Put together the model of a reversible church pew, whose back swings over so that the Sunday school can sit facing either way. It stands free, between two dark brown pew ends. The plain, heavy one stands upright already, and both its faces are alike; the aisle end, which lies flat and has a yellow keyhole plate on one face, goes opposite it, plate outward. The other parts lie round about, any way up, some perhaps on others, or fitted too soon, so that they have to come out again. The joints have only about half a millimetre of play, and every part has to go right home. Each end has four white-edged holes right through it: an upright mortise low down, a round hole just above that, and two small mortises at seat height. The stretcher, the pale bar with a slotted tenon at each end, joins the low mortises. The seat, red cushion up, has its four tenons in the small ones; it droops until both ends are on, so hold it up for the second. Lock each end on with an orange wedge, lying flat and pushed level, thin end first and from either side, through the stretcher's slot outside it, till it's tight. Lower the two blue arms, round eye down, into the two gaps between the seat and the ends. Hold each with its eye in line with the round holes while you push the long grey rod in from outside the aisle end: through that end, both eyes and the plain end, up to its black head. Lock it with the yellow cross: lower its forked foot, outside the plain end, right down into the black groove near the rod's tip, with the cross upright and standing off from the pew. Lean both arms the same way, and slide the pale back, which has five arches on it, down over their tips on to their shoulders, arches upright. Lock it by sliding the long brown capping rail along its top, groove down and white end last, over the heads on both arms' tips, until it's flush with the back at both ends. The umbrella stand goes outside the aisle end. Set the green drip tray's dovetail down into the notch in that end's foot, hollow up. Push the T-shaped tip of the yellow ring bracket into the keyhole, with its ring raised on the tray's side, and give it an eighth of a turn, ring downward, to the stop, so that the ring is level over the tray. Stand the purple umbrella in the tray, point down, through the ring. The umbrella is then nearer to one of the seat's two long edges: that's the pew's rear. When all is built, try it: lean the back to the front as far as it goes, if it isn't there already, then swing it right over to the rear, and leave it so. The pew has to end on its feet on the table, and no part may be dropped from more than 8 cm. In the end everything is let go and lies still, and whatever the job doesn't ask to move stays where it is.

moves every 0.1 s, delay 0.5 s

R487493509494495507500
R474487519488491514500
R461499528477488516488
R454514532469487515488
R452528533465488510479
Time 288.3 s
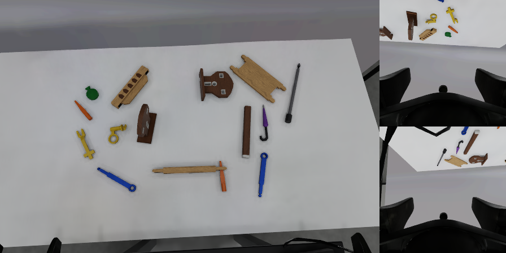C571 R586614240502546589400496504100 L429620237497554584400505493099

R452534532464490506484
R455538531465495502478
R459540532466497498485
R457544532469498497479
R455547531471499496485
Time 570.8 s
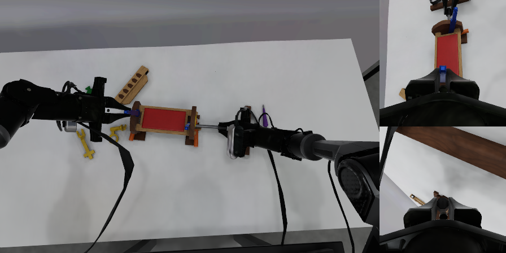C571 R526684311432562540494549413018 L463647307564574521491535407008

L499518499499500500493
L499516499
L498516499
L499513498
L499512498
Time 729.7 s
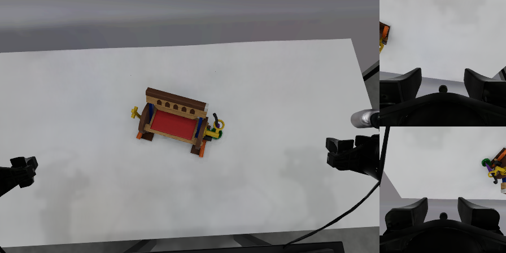C571 R583619282500583556400500500051 L412626272490587548403503476065

R499498501
R500498500
hold
hold
hold
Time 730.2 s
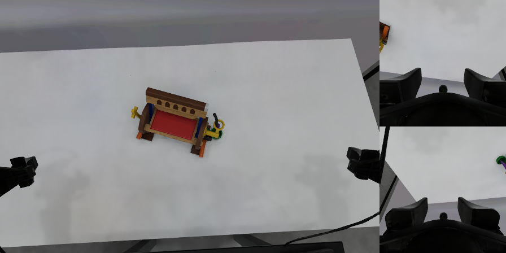C571 R589622278505584555401499510051 L412626272490587548403503476065

hold
hold
hold
hold
hold
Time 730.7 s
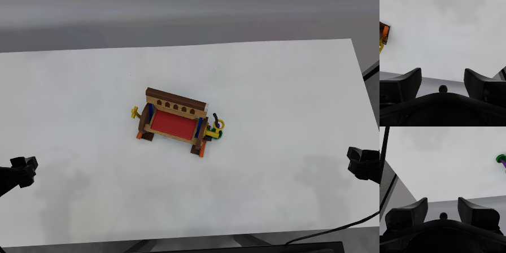C571 R589622278505583556400499510051 L412626272490587548403503476065

hold
hold
hold
hold
hold
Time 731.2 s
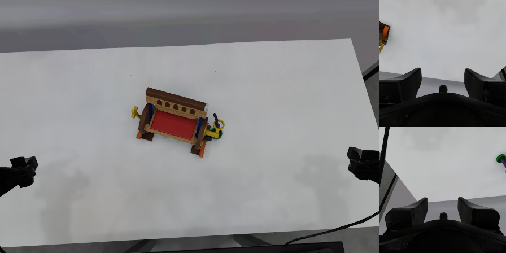C571 R589621278505583556400499510051 L412626272490587548403503476065

hold
hold
hold
hold
hold
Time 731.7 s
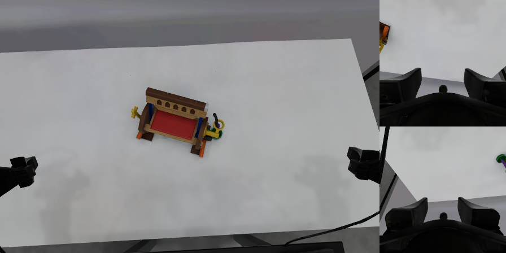C571 R589621278505583556400499510051 L412626272490587548403503476065

done
